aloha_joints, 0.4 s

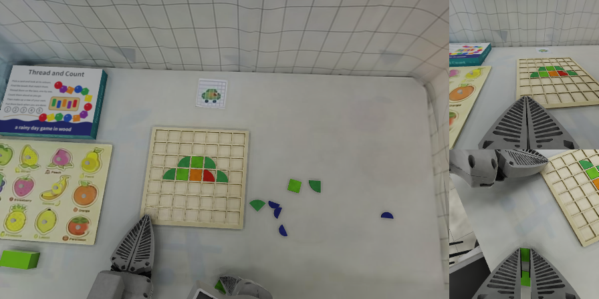R joints -3 -40 -100 -121 116 -58 -41, 364 7 19, 12 23 -97, 89 -46 -1, 16. L joints 116 18 7 -136 -18 41 13, 491 166 20, 86 -12 -50, -14 -99 0, 0. Camera 480 -10 683, 24 2 -97, 0 -100 -2
[2.028, 0.308, 0.127, -2.382, -0.310, 0.716, 0.225, 0.00, -0.051, -0.699, -1.742, -2.116, 2.026, -1.012, -0.709, 0.13]

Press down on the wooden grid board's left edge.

[2.028, 0.308, 0.127, -2.382, -0.310, 0.716, 0.225, 0.00, -0.054, -0.704, -1.743, -2.121, 2.023, -1.010, -0.710, 0.08]
